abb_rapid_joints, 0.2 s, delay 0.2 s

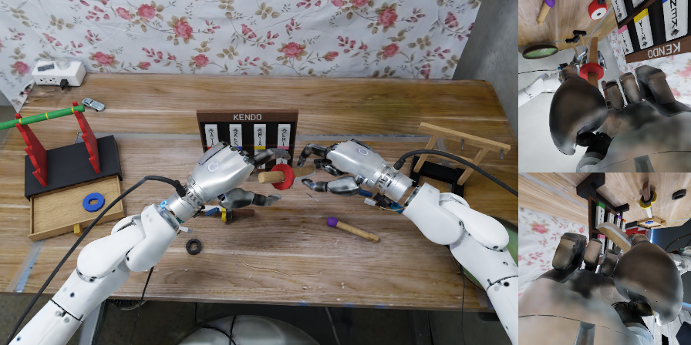R joints -52 -48 -13 -87 -25 45 0, 514 -126 185, 4 89 -45, -85 -20 -48, 24, tips 31 -142 244, 31 -176 244, 29 -143 144, 51 -138 138, 63 -148 117. L joints 55 34 27 -109 55 -21 12, 470 -66 234, 33 -75 -58, 68 -24 70, 69, tips -53 132 232, -52 214 231, -14 157 133, 6 160 130, 24 168 117. Camera 32 -28 877, 57 0 -82, -1 -100 0
T_ROB_R: MoveAbsJ [-52.5,-47.9,-13.0,-86.6,-24.7,45.0,0.5], vmax, fine, tool0;
T_ROB_R: g_MoveTo 24.1;
T_ROB_R: Set_thumb [31.5,-141.8,244.2];
T_ROB_R: Set_index [30.8,-175.8,243.6];
T_ROB_R: Set_middle [28.6,-142.8,144.4];
T_ROB_R: Set_ring [50.8,-138.5,137.7];
T_ROB_R: Set_little [63.4,-148.2,117.0];
T_ROB_L: MoveAbsJ [55.2,34.2,27.0,-108.8,55.0,-21.2,12.2], vmax, fine, tool0;
T_ROB_L: g_MoveTo 68.5;
T_ROB_L: Set_thumb [-53.5,131.9,231.8];
T_ROB_L: Set_index [-51.7,214.2,230.9];
T_ROB_L: Set_middle [-14.1,157.5,133.1];
T_ROB_L: Set_ring [5.5,159.9,130.3];
T_ROB_L: Set_little [23.5,168.2,116.8];

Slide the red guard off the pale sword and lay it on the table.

T_ROB_R: g_MoveTo 5.2;
T_ROB_R: Set_thumb [31.5,-141.7,244.2];
T_ROB_R: Set_little [63.3,-148.3,117.0];
T_ROB_L: MoveAbsJ [54.5,33.7,27.5,-107.6,55.2,-21.6,12.7], vmax, fine, tool0;
T_ROB_L: g_MoveTo 31.8;
T_ROB_L: Set_thumb [-48.8,141.3,231.2];
T_ROB_L: Set_index [-47.3,203.2,231.2];
